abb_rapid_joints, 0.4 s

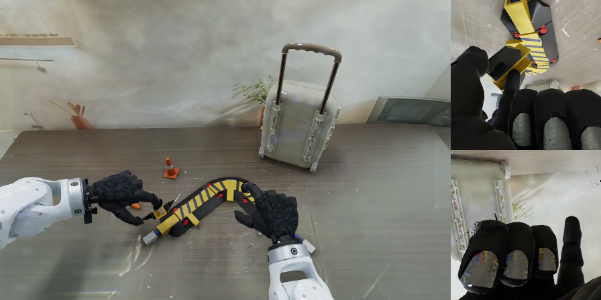R joints -108 -73 60 -106 -77 22 -21, 410 -46 145, 47 76 -45, -87 32 -37, 42, tips -2 -134 202, 1 -182 195, 3 -134 103, 12 -132 88, 23 -131 82. L joints 46 -24 -13 -86 39 -37 20, 398 196 116, -34 -42 -84, 80 -60 -2, 31, tips -34 141 187, -32 177 183, -32 128 99, -19 132 92, -5 139 85. Camera 79 -11 700, 67 2 -74, 0 -100 -2
T_ROB_R: MoveAbsJ [-107.8,-73.3,60.4,-106.3,-76.9,21.6,-20.9], vmax, fine, tool0;
T_ROB_R: g_MoveTo 41.6;
T_ROB_R: Set_thumb [-2.4,-134.1,202.5];
T_ROB_R: Set_index [1.2,-182.3,194.9];
T_ROB_R: Set_middle [2.6,-133.7,102.7];
T_ROB_R: Set_ring [11.6,-132.5,88.3];
T_ROB_R: Set_little [22.6,-130.6,82.3];
T_ROB_L: MoveAbsJ [46.3,-24.0,-13.4,-86.2,38.9,-36.9,20.1], vmax, fine, tool0;
T_ROB_L: g_MoveTo 30.9;
T_ROB_L: Set_thumb [-33.8,141.2,187.3];
T_ROB_L: Set_index [-32.3,177.0,182.7];
T_ROB_L: Set_middle [-32.0,128.3,98.9];
T_ROB_L: Set_ring [-19.4,132.3,91.8];
T_ROB_L: Set_little [-4.9,138.7,85.3];

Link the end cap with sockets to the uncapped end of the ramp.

T_ROB_R: MoveAbsJ [-112.6,-77.2,64.3,-107.0,-72.6,24.8,-29.5], vmax, fine, tool0;
T_ROB_R: g_MoveTo 43.8;
T_ROB_R: Set_thumb [-2.1,-134.1,202.5];
T_ROB_R: Set_index [1.4,-182.0,194.8];
T_ROB_L: MoveAbsJ [45.6,-30.7,-14.9,-84.9,23.3,-37.3,8.5], vmax, fine, tool0;
T_ROB_L: g_MoveTo 0.0;
T_ROB_L: Set_thumb [-33.9,141.0,187.4];
T_ROB_L: Set_index [-32.4,177.1,182.7];
